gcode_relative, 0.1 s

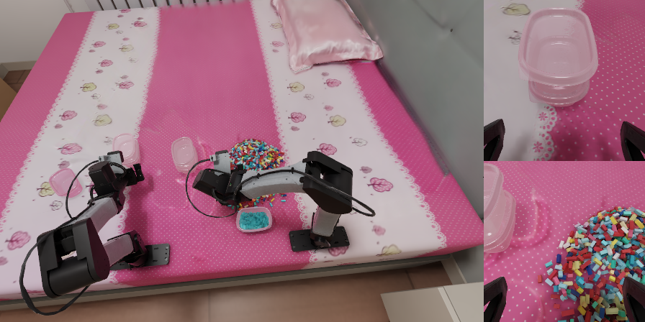R 250 6 180, 81 8 -58, 12 -99 3, 98. L 312 379 149, 84 13 -53, 16 -99 0, 98. Camera -183 -38 919, 53 -3 -85, -9 -100 -2

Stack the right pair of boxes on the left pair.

T1 G91 G1 X-0.2 Y14.2 Z-5.3 A0.1 B-1.2 C0.2 S98.2
T2 G91 G1 X0.0 Y0.0 Z0.0 A0.1 B0.1 C0.1 S98.2
